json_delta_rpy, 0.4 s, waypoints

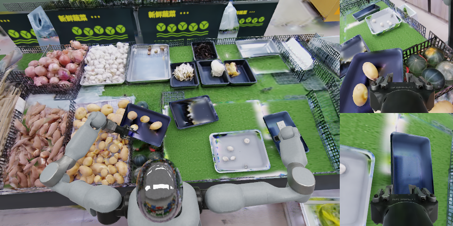R 422 -807 94, 34 -35 -87, 9 -91 40, 43. L 462 166 156, -3 -69 -73, -86 38 -32, 35. Camera -128 -30 1363, 53 -2 -85, -6 -100 -1

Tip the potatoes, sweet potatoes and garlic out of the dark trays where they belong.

{"right": {"rotation": {"roll": 0.0, "pitch": 0.1, "yaw": 0.1}}, "left": {"position": {"x": -4.1, "y": 5.4, "z": -17.0}, "rotation": {"roll": 0.0, "pitch": -0.1, "yaw": -1.2}, "grip": 0.36}}
